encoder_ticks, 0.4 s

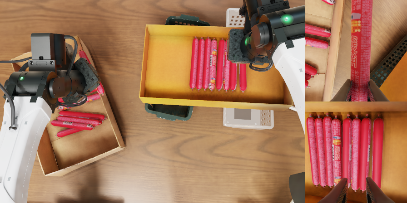R joints 14 113 106 -71 -5 16, 411 -144 195, 21 13 -97, -4 -99 -14, 21. L joints -1 90 72 -52 13 -38, 354 212 169, 33 -22 -92, 53 -77 37, 16. Camera 144 -3 875, 21 9 -97, 2 -100 -9
2210,3333,3259,1244,1986,2230,21,2038,3074,2869,1458,2198,1612,16

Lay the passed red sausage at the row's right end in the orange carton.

2227,3273,3248,1272,1830,2316,19,1998,3047,2885,1497,2358,1655,9
